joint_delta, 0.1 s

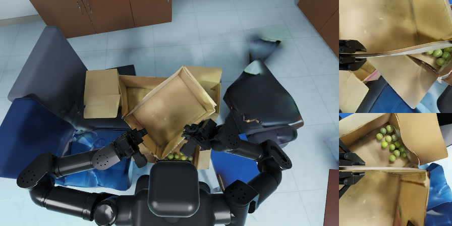R joints -48 -54 50 -143 14 25 85, 340 -75 412, 19 38 -91, 55 72 42, 12. L joints 82 103 74 -154 -31 19 -69, 362 168 402, 54 -15 -83, -33 86 -38, 13. Camera 23 6 1370, 43 0 -90, -1 -100 0

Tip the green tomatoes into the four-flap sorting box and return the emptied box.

R501500502504500491497522 L497500503499500501499487
